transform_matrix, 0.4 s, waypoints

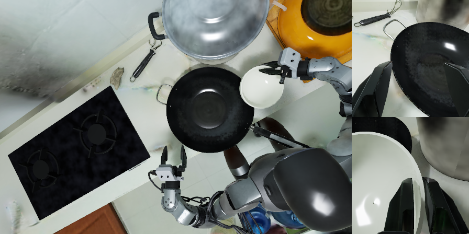R 318 -97 154, 51 71 -49, 74 -65 -16, 9. L 189 292 202, 86 -36 -37, -33 -93 15, 56. Camera 246 126 845, 6 18 -98, -41 -89 -19
right matrix: 0.435 0.744 0.507 0.318 0.284 -0.648 0.707 -0.097 0.854 -0.164 -0.493 0.154; gripper: 0.009
left matrix: 0.396 -0.332 0.856 0.189 0.003 -0.932 -0.363 0.292 0.918 0.147 -0.368 0.202; gripper: 0.056

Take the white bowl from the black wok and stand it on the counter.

right matrix: 0.500 0.645 0.578 0.312 0.250 -0.747 0.617 -0.181 0.829 -0.164 -0.534 0.129; gripper: 0.000
left matrix: 0.571 -0.311 0.759 0.246 0.050 -0.910 -0.411 0.302 0.819 0.273 -0.504 0.149; gripper: 0.055
